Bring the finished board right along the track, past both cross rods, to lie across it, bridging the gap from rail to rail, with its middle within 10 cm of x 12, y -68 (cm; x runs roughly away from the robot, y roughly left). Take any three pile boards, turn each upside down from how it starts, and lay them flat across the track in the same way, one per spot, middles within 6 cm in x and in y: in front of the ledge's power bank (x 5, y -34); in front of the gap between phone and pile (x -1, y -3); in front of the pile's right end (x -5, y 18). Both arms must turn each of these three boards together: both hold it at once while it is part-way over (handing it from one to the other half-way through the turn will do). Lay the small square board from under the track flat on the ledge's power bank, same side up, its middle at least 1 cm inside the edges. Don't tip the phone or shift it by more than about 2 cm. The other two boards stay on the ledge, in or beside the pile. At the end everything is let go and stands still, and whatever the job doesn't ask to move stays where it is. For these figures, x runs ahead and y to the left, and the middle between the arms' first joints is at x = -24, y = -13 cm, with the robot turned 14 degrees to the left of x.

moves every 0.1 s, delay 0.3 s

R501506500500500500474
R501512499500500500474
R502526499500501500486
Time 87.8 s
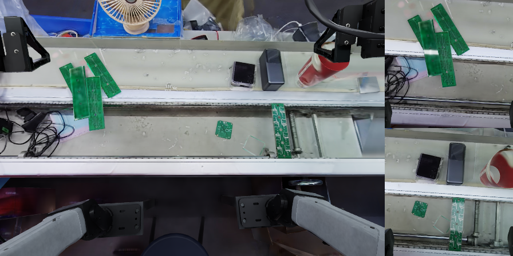C572 R567564308496587548599499510098 L431566299498589545600498508098

R504532499
R505526500504502499500
R506525503506502499500
R506526506507501499500
R507533505506502499500
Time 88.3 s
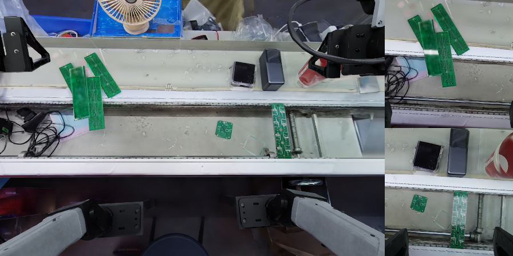C572 R567575306495590543600501510073 L431566299498589545600498508098

R505523506506501499500
R505522508506501499500
R505524508507501499500
R506533505506501499500
R505524505505500499500
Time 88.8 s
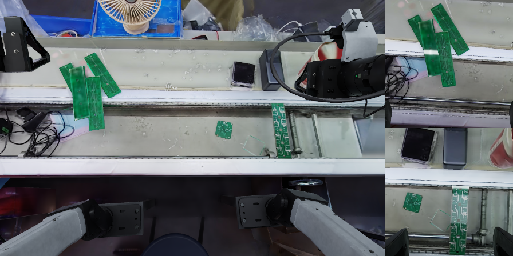C572 R569590305496590543600501507073 L431566299498589545600498508098

R505522507506500499500
R505524509507500499500
R505534505506501499500
R504525505505500499500
R505523508506500499500
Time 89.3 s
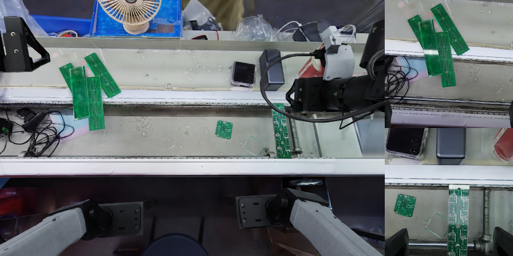C572 R571603304498590544600500505073 L431566299498589545600498508098

R506524510508500499500
R506532507506500499500
R504526506505500500500
R503520510505499500500
R503516511506499500500
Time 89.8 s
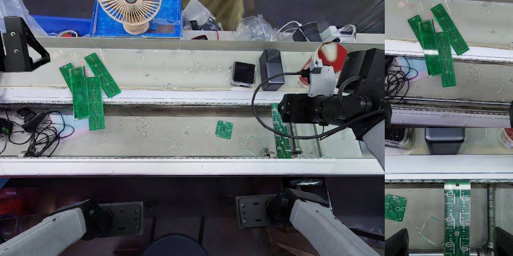C572 R572618303499590545600500503073 L431566299498589545600498508098

R502517509505499500500
R502515506504499500500
R502511507504499500500
R502508507504499500500
R501507506503499500500
